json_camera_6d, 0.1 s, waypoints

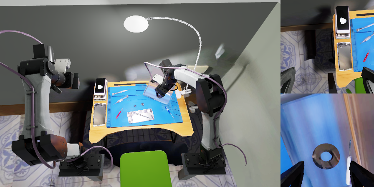R 131 -11 1028, -22 43 87, 62 -63 47, 61. L -330 -44 742, -1 13 99, 100 -1 1, 90. Camera 891, 3 -56 -83
{"right": {"position": [0.131, -0.011, 1.028], "rotation": [-0.749, -0.650, 0.128, 0.623, -0.626, 0.469], "gripper": 0.061}, "left": {"position": [-0.330, -0.044, 0.742], "rotation": [-0.009, -0.992, 0.128, 1.000, -0.007, 0.013], "gripper": 0.090}}

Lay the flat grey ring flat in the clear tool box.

{"right": {"position": [0.123, -0.003, 1.034], "rotation": [-0.786, -0.610, 0.098, 0.570, -0.654, 0.498], "gripper": 0.062}, "left": {"position": [-0.330, -0.044, 0.742], "rotation": [-0.009, -0.992, 0.128, 1.000, -0.007, 0.013], "gripper": 0.090}}
